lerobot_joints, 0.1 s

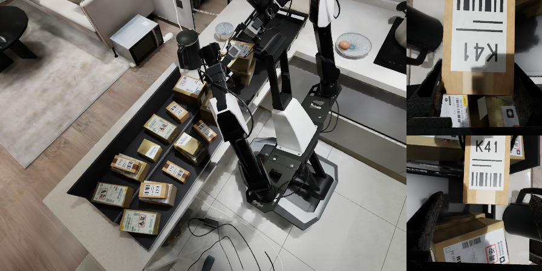R joints 49 96 -126 56 2 -63, 358 -48 295, 33 68 -65, 88 2 47, 85. L joints -47 97 -112 41 0 63, 384 41 248, 37 -66 -66, -88 -3 -47, 56. Camera -2 564 929, 33 -28 -90, -79 -60 -11
{"right_j1.pos": 48.6, "right_j2.pos": 96.3, "right_j3.pos": -125.6, "right_j4.pos": 55.6, "right_j5.pos": 2.3, "right_j6.pos": -63.0, "right_grip.pos": 84, "left_j1.pos": -46.8, "left_j2.pos": 97.3, "left_j3.pos": -112.3, "left_j4.pos": 41.2, "left_j5.pos": 0.1, "left_j6.pos": 62.5, "left_grip.pos": 56}

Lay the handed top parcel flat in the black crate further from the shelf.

{"right_j1.pos": 48.4, "right_j2.pos": 96.8, "right_j3.pos": -123.7, "right_j4.pos": 53.1, "right_j5.pos": 2.5, "right_j6.pos": -63.0, "right_grip.pos": 85, "left_j1.pos": -46.8, "left_j2.pos": 97.3, "left_j3.pos": -112.3, "left_j4.pos": 41.2, "left_j5.pos": 0.1, "left_j6.pos": 62.5, "left_grip.pos": 15}
